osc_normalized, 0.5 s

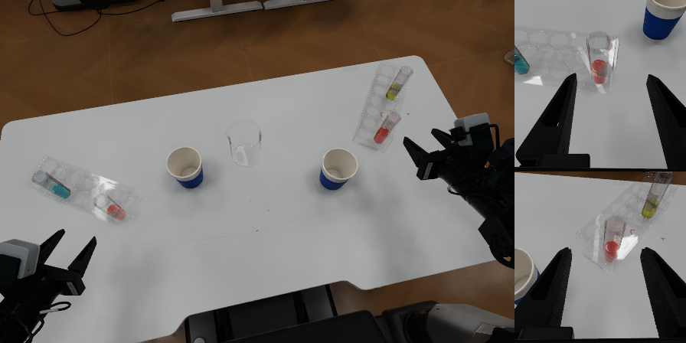R 333 -358 188, 92 8 -38, 9 -100 2, 54. L 273 298 165, 84 -36 -41, -41 -91 -4, 53. Camera 91 16 702, 42 -9 -90, -20 -98 0

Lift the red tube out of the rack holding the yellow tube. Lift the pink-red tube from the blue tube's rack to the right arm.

[0.112, -0.057, -0.127, 0.010, 0.029, 0.009, -0.12, 0.076, 0.007, -0.099, -0.017, -0.006, -0.121, -0.12]
